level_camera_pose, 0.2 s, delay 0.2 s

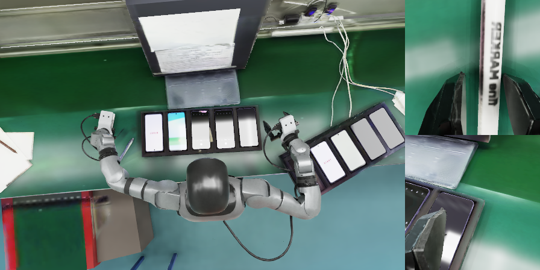R 277 1109 238, -36 51 79, 91 0 41, 79. L -395 1243 219, -10 92 37, 98 16 -13, 29. Camera 1257, 0 99 15, 100 0 0
R569777309464551579591500541079 L401811305490592537598516487029

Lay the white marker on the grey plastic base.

R569777309464551579591500541080 L401811305490592537598516487028
